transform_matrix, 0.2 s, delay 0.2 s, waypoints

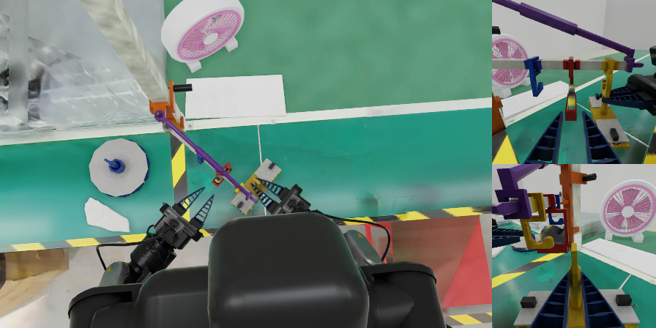R 255 -35 87, 68 72 -10, 72 -69 0, 14. L 234 94 122, 72 -69 -2, -69 -72 2, 25. Camera 129 3 1147, 17 -1 -99, -8 -100 0
right matrix: 0.074 0.725 0.685 0.255 0.072 -0.689 0.721 -0.035 0.995 -0.004 -0.103 0.087; gripper: 0.014
left matrix: 0.023 -0.694 0.719 0.234 0.000 -0.719 -0.695 0.094 1.000 0.016 -0.017 0.122; gripper: 0.025

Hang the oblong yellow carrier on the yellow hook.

right matrix: 0.065 0.713 0.698 0.257 0.065 -0.701 0.710 -0.011 0.996 -0.001 -0.092 0.100; gripper: 0.000
left matrix: 0.026 -0.705 0.709 0.234 0.002 -0.709 -0.705 0.093 1.000 0.020 -0.017 0.121; gripper: 0.026
